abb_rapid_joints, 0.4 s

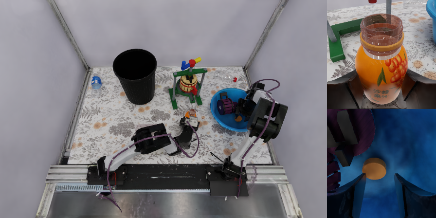R joints -24 110 72 -42 -1 -2, 320 -445 30, 18 -6 -98, -36 -93 -1, 50. L joints -71 144 69 80 -57 6, 311 -140 50, 97 -24 6, -24 -97 -2, 53. Camera -177 8 961, 51 1 -86, 1 -100 -1
T_ROB_R: MoveAbsJ [-23.9,109.7,71.7,-41.5,-1.0,-2.4], vmax, fine, tool0;
T_ROB_R: g_MoveTo 49.7;
T_ROB_L: MoveAbsJ [-70.9,143.6,69.1,79.9,-56.7,5.8], vmax, fine, tool0;
T_ROB_L: g_MoveTo 53.0;

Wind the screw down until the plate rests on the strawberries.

T_ROB_R: MoveAbsJ [-23.7,104.3,78.6,-53.5,-1.4,-2.5], vmax, fine, tool0;
T_ROB_R: g_MoveTo 50.0;
T_ROB_L: MoveAbsJ [-69.7,147.7,71.6,85.2,-55.5,7.4], vmax, fine, tool0;
T_ROB_L: g_MoveTo 11.8;
